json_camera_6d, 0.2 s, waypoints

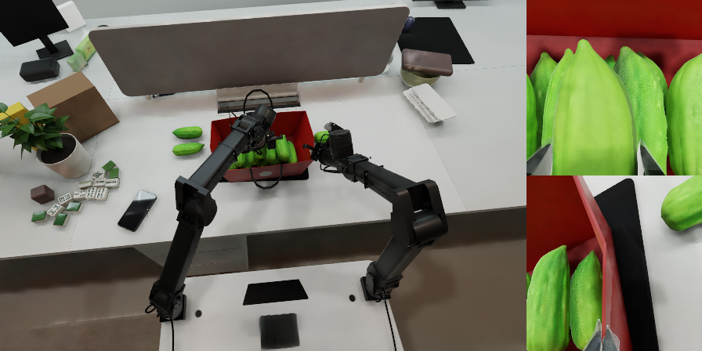R 179 -88 984, -33 -26 91, 86 32 40, 3. L -17 -107 987, 5 5 100, 99 -15 -4, 51. Camera 918, -2 -50 -86
{"right": {"position": [0.179, -0.088, 0.984], "rotation": [0.396, -0.911, -0.114, 0.856, 0.321, 0.405], "gripper": 0.003}, "left": {"position": [-0.017, -0.107, 0.987], "rotation": [-0.149, -0.987, 0.060, 0.988, -0.151, -0.037], "gripper": 0.051}}

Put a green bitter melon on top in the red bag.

{"right": {"position": [0.179, -0.088, 0.984], "rotation": [0.396, -0.911, -0.113, 0.856, 0.322, 0.404], "gripper": 0.000}, "left": {"position": [-0.018, -0.109, 0.986], "rotation": [-0.149, -0.987, 0.056, 0.988, -0.152, -0.036], "gripper": 0.011}}
